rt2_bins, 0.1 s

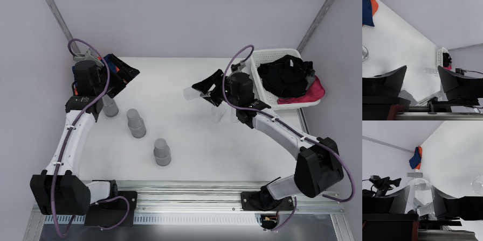R 373 -40 251, 72 59 -36, 1 -53 -85, 65. L 385 231 298, 87 -29 -40, 9 -70 71, 89. Camera -150 36 951, 48 0 -88, 1 -100 0

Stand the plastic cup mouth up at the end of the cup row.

0 129 128 120 107 128 129 73 128 143 128 149 131 129 0
